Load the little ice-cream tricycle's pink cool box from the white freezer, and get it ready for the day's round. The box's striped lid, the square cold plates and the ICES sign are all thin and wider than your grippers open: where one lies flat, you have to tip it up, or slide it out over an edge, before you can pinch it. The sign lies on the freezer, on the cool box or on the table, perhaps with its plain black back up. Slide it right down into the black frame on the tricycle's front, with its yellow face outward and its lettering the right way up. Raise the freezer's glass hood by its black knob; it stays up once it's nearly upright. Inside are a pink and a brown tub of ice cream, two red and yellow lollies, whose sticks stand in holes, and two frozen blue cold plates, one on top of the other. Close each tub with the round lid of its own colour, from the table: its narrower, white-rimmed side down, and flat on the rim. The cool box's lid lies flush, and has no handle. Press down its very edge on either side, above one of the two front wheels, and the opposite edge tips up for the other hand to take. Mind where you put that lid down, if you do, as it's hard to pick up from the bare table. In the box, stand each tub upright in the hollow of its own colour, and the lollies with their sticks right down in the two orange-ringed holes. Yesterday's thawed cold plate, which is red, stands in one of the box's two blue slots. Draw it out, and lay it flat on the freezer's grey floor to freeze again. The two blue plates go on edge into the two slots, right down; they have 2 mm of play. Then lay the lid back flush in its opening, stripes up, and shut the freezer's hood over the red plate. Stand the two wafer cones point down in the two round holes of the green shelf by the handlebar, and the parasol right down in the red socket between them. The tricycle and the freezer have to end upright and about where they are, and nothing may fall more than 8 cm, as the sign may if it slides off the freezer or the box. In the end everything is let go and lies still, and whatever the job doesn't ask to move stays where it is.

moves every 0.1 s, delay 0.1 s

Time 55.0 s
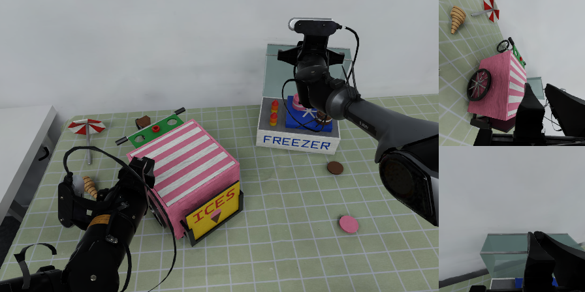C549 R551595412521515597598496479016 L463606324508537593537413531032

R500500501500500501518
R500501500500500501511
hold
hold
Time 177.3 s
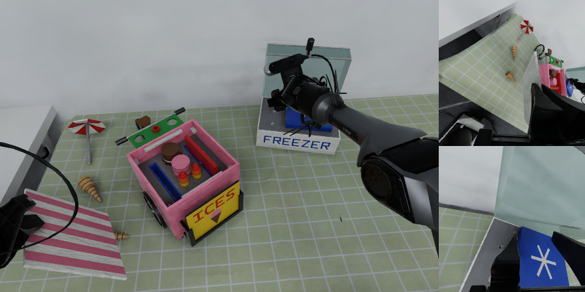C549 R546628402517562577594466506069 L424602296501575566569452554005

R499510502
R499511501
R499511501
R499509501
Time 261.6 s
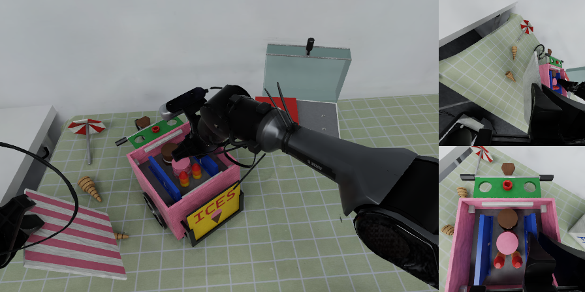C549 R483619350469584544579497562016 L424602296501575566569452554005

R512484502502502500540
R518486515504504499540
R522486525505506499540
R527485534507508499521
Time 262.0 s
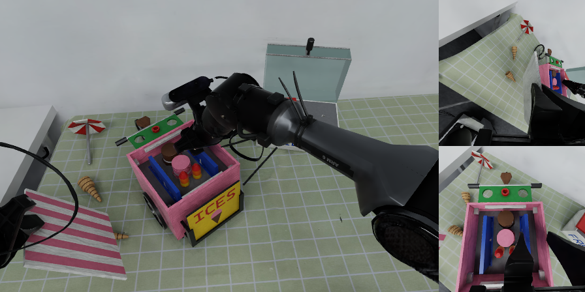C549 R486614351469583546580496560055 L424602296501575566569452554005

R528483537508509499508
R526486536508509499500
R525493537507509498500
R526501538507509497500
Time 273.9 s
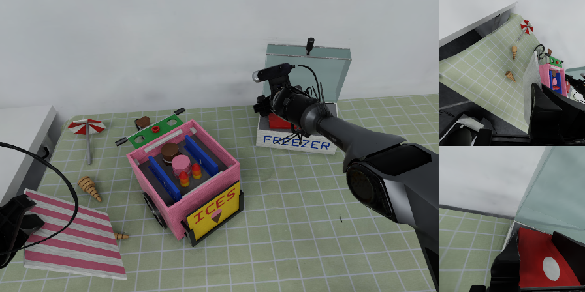C549 R536635405506561579596476511069 L424602296501575566569452554005

R512498496
R513498496
R513498498
R513498499
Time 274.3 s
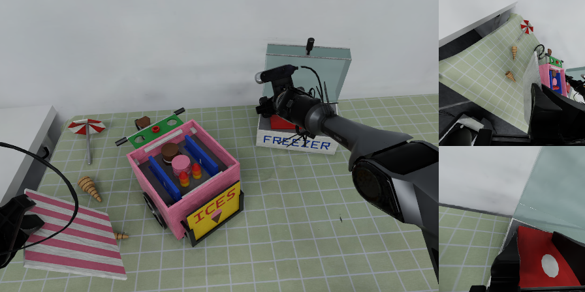C549 R537635403504560580597477512069 L424602296501575566569452554005

R512498499
R511498499
R510498500
R510498500
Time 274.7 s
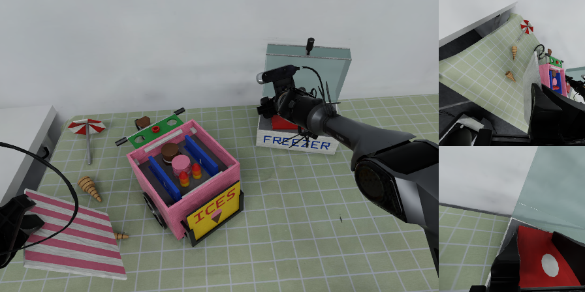C549 R538635403504560580597477512069 L424602296501575566569452554005

R510498500
R510498500
R509498500
R506498500
R504498500
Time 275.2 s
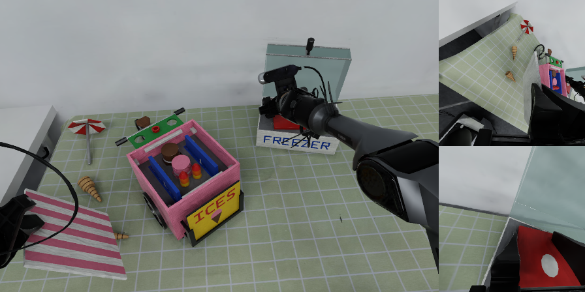C549 R539635403505560580596476512069 L424602296501575566569452554005

R501498500
hold
hold
hold
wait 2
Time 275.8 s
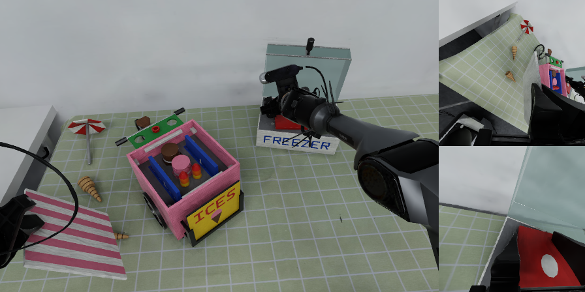C549 R540634403506560579596475512069 L424602296501575566569452554005

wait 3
R494497502 L503489509507499496496
R488495503 L506477518514498493496
R487485502 L508471524519497492496
R485477501 L508469525520497491496
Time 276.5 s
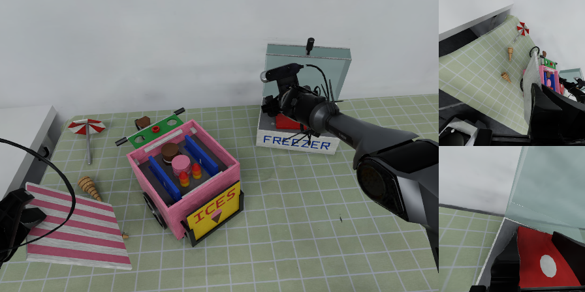C549 R542633404509561579596474509069 L426598300504568573565442550005

R494470499502493507495 L508474524518497491496
R504464497504489513495 L509479522516498491496
R504468499505490512495 L506487515511499494496
R510467499508491513495 L508492518510499493496
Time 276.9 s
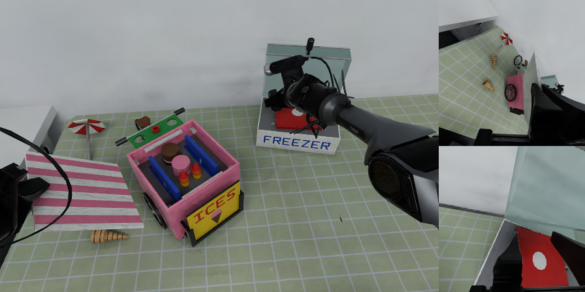C549 R543627402502562578597479514065 L429591307508554584559430540005

R510468494510490514495 L511495522511499492496
R507466491513491514495 L515499526512499491496
R508463491516494513495 L516501528512499490496
R505462492518499511495 L519504528512498490496
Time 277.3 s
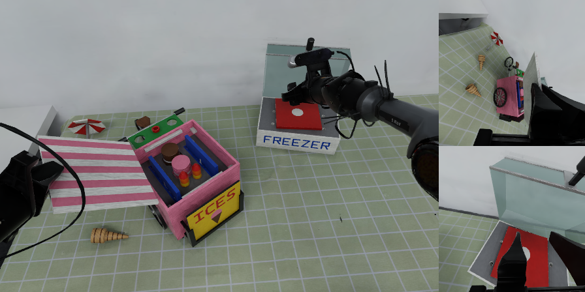C549 R549621399488557581597490520058 L434591315513544589553421532005

R499465494517499510495 L522505528511497491496
R498470497515502507495 L514503519508497494496
R498470498516506505495 L513503516507497495496
R500468498517510503495 L516505515506497496496
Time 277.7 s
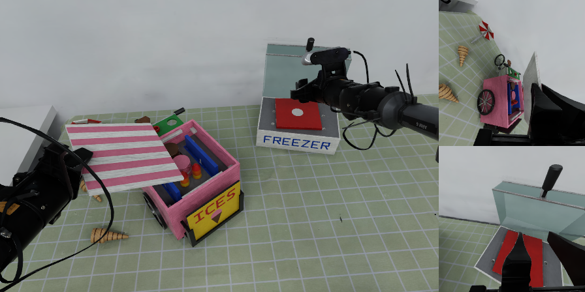C549 R551614396484545588598496520051 L442593323515534593544414525005

R499465500517513503495 L521505515506497495496
R497463503517515502495 L520507514506497497496
R497461507516518501495 L518509512505496497496
R498461509515520500495 L518507510505496497496
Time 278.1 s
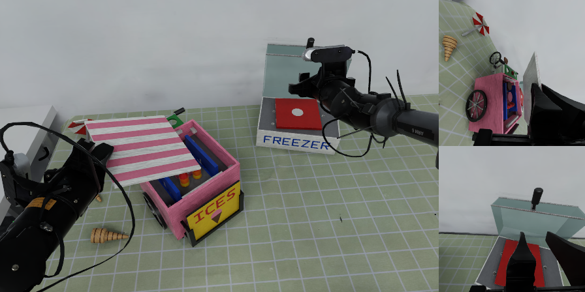C549 R550606397496530595600496505043 L450597329515528595539410521005

R498461512514521500495 L519508509505496497496
R499469512511520500495 L517508508504496498496
R500478509507516500495 L513505506504496499496
R500488505504511500500 L511503505504497499496
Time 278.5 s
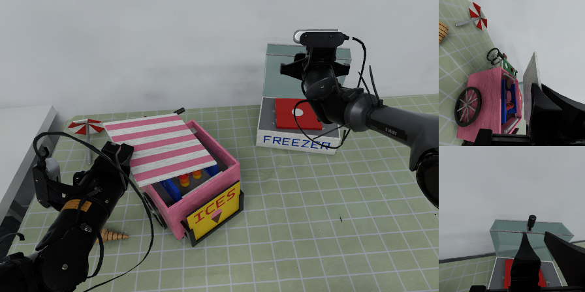C549 R549596401513519597599496488037 L456600331512526596537409520005

R501495501502507500500 L510501504504497499496
R500498500501504500500 L510501504503498499496
R499498499 L509500503503498499496
R499497500 L508500503503498499496
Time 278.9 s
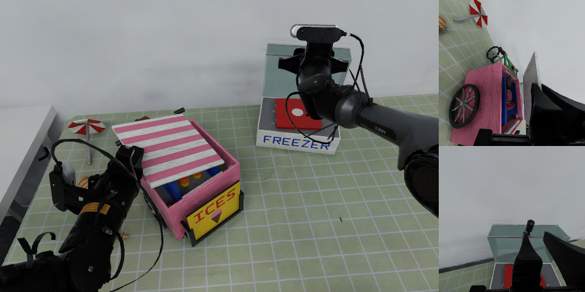C549 R550595402518518597598496482036 L459603332510524597536409519005

R498497500 L507500503503498499496
R498498499 L507500503503499499496
L507499503
L505498502
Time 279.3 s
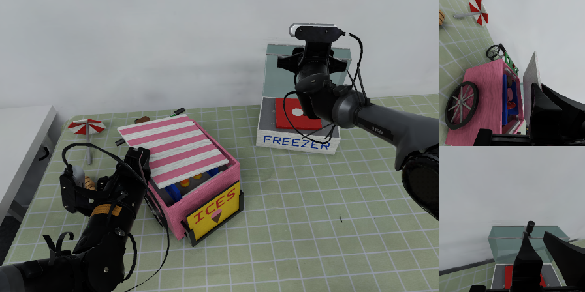C549 R549594402520517597598496480036 L461605333508523597535408519005

L503496501
L502495501
L501495501
L501495501
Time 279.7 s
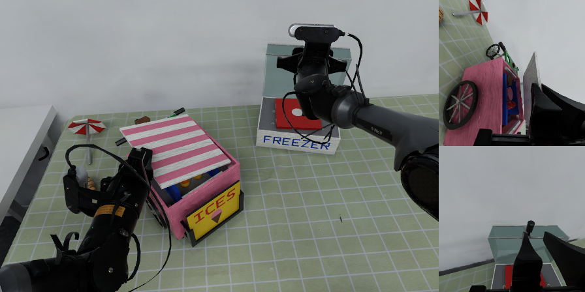C549 R549594402520517597598496480036 L462605333508523597535408519005

L501495501
L501496501
L501497500
L501498500
hold
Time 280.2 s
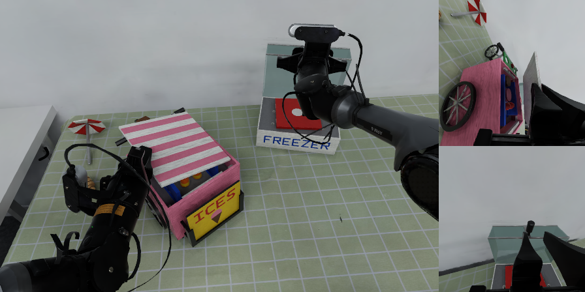C549 R549594402520517597598496480036 L462604333508521597534408517005

hold
L501502500
L502504499
L501506498
L501508497
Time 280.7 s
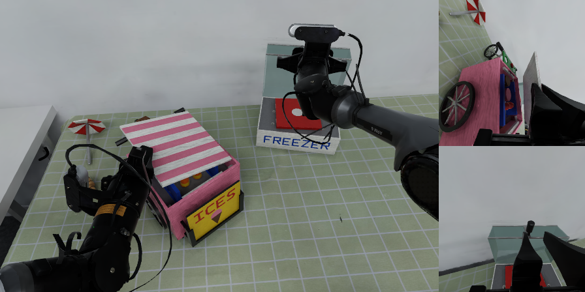C549 R549594402520517597598496480036 L463604333508521598534408517005

L499510497500500502496
L499512497
L500510495
L502508493
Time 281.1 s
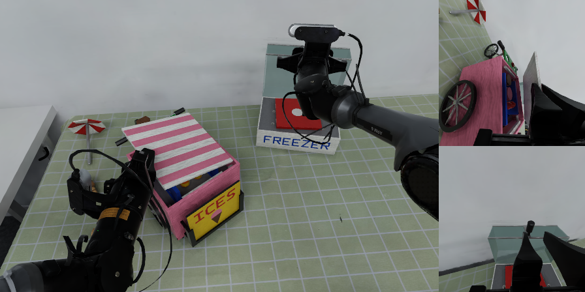C549 R549594402520517597598496480036 L463606333508520598535408516005

L502506492
L501507492
L499509495496498500496
L497511498494498499496
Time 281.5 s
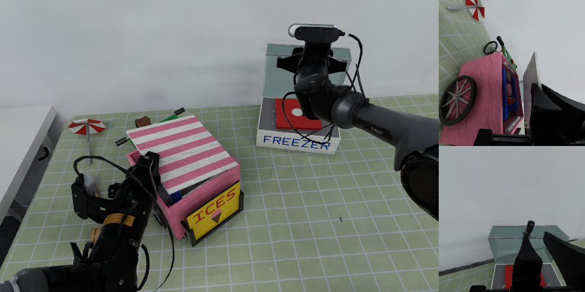C549 R549594402520517597598496480036 L465606331510519598534407515005

L496511500493499498496
L498510501494500498496
L498510501493500498496
L497510502493500498496
